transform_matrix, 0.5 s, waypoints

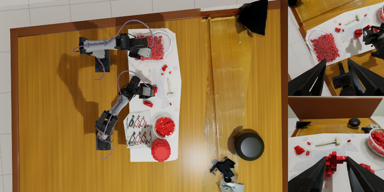R 345 25 93, 86 -8 -50, -8 -100 2, 46. L 277 262 262, 35 -13 -93, -30 -95 2, 50. Camera 351 1 1996, -4 0 -100, 100 -1 -4
right matrix: 0.504 -0.083 0.859 0.345 -0.021 -0.996 -0.084 0.025 0.863 0.024 -0.504 0.093; gripper: 0.046
left matrix: 0.886 -0.302 0.351 0.277 -0.272 -0.953 -0.133 0.262 0.375 0.023 -0.927 0.262; gripper: 0.050

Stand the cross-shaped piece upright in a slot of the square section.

right matrix: 0.392 -0.145 0.909 0.343 -0.073 -0.989 -0.126 0.036 0.917 -0.017 -0.398 0.097; gripper: 0.001
